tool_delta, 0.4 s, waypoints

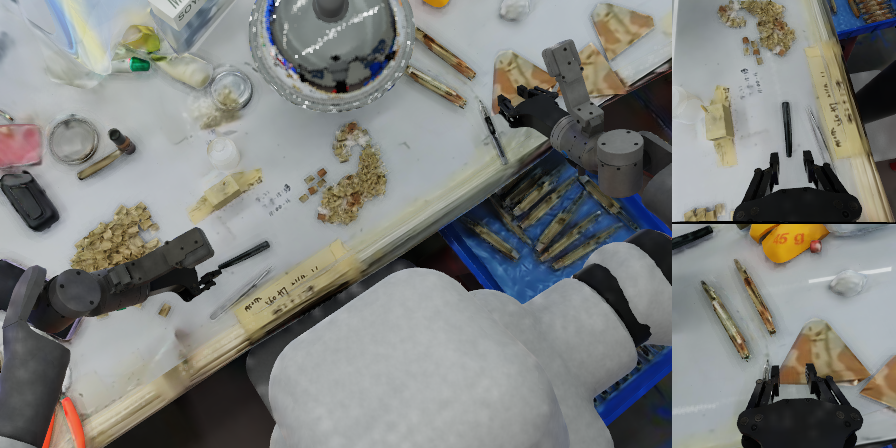R 293 1076 411, -37 67 64, 89 7 45, 31. L -195 1046 129, 56 78 28, 45 0 -89, 29. Camera 1121, 0 98 18, 100 0 0

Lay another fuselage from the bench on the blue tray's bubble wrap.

R581460559526479462502 L500500500500500500501
